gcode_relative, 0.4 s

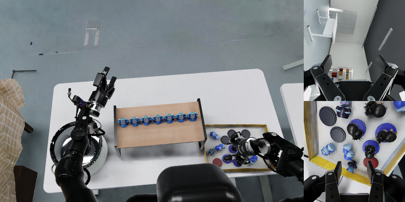R 340 -286 93, 18 28 -94, -93 -26 -26, 51. L 636 257 290, 93 -35 12, -6 17 98, 87. Camera 10 48 1278, 44 3 -90, 1 -100 -2

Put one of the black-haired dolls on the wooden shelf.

T1 G91 G1 X-17.2 Y-3.1 Z-10.4 A-1.4 B3.5 C0.4 S49.8
